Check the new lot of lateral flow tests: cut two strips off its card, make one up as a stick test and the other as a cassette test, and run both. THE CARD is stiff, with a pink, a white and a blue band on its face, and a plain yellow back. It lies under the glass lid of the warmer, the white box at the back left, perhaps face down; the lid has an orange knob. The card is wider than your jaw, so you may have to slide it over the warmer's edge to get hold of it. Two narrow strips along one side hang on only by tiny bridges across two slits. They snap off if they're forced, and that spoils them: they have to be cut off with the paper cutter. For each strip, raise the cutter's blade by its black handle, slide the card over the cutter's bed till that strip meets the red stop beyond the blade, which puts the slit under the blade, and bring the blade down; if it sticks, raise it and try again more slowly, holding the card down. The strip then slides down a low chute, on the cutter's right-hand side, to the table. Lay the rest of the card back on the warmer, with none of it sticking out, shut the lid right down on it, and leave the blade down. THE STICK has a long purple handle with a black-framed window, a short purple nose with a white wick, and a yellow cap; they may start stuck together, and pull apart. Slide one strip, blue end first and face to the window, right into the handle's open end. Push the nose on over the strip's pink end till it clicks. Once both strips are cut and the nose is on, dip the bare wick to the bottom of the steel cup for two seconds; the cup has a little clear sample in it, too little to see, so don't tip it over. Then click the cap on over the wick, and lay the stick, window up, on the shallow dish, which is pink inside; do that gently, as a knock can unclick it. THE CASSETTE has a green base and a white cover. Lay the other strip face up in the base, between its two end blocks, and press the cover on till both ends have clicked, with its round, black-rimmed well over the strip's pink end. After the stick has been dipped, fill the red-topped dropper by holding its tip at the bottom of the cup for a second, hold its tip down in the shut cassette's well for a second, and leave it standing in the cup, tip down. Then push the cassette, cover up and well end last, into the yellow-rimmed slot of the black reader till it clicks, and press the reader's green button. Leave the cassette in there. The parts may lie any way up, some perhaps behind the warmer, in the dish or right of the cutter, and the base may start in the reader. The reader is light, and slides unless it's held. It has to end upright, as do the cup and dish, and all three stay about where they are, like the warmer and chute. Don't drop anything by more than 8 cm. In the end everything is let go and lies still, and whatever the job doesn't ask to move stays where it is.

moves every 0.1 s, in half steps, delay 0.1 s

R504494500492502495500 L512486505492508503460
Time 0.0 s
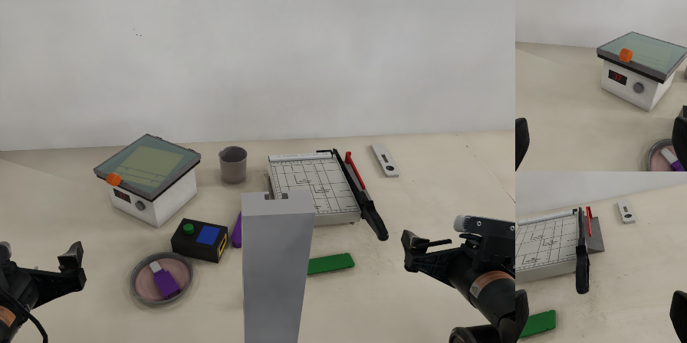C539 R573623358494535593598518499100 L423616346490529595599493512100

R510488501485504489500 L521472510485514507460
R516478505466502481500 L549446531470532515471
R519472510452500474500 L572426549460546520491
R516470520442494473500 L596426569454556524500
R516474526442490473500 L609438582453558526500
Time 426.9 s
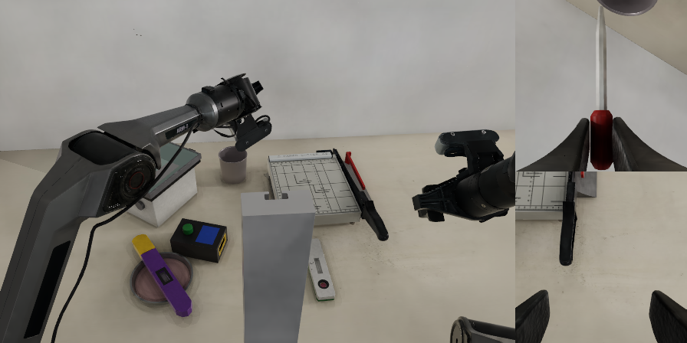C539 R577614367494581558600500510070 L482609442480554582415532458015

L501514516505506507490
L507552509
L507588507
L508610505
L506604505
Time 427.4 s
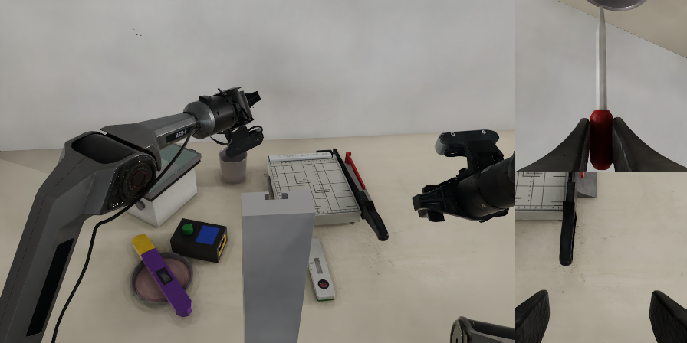C539 R577614367494581558600500510070 L480617446481551584411527463015

L506590505
L508558505
L506536505
L506512505
L504500504
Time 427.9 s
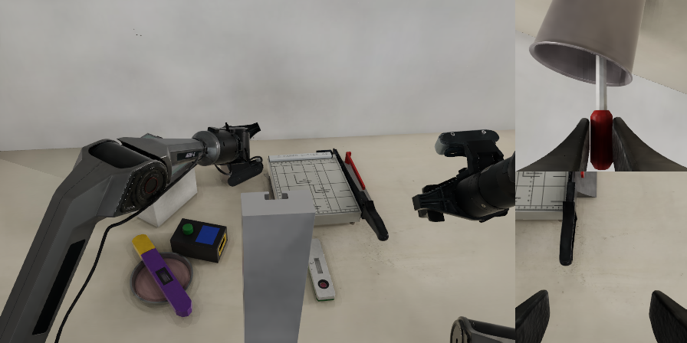C539 R577614367494581558600500510070 L480634446481551584411527464015

L504496502
L504496502
L504496502
L504496502
L504496502
L504496502
L502496502
L502496502
L502498500
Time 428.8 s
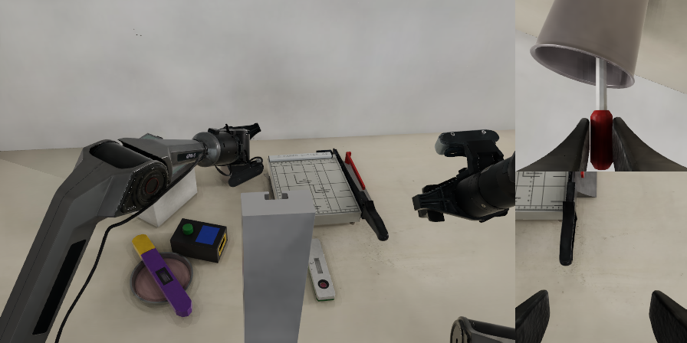C539 R577614367494581558600500510070 L481634446481550584411527464015

hold
hold
L502502500
L502506500
L502514500
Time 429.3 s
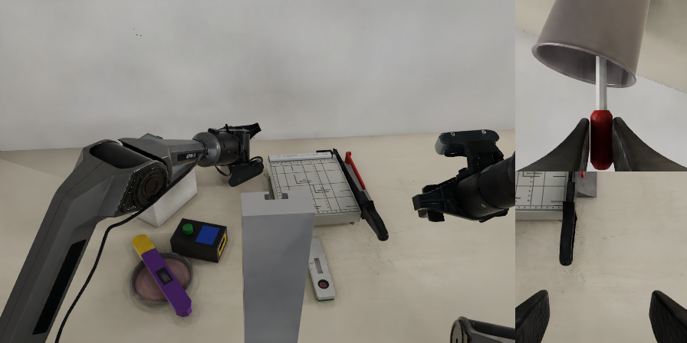C539 R577614367494581558600500510070 L481634446482550585411528464015

L502522500
L502526500
L500524500
L500518500
L498518500
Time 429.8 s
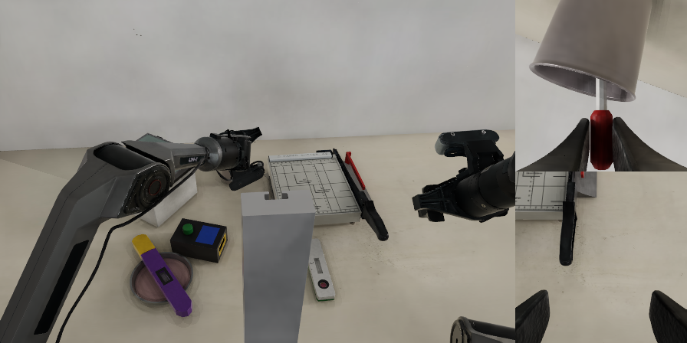C539 R577614367494581558600500510070 L481636446482549585411528465015

L498516500
L496514500
L496512500
L496512500
L496510500
